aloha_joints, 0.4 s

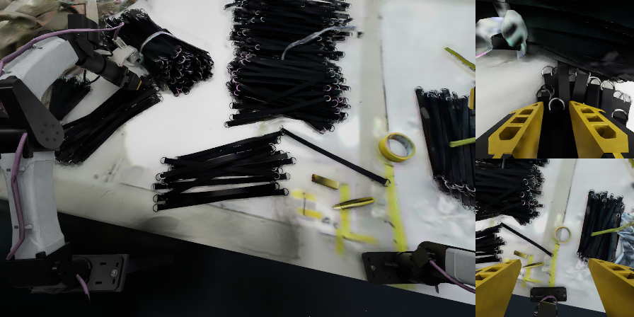R joints -13 78 97 -84 -5 -10, 275 -447 303, 43 0 -90, -2 -100 0, 94. L joints 3 152 137 -52 16 32, 596 379 30, 39 -26 -88, -55 -83 1, 36. Camera 51 20 578, 40 -1 -91, -2 -100 1
[0.044, 2.649, 2.391, -0.911, 0.282, 0.567, 0.38, -0.219, 1.361, 1.697, -1.465, -0.090, -0.182, 1.00]

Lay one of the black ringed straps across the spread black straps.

[0.043, 2.657, 2.386, -0.901, 0.273, 0.549, 0.38, -0.219, 1.361, 1.697, -1.465, -0.090, -0.182, 1.00]
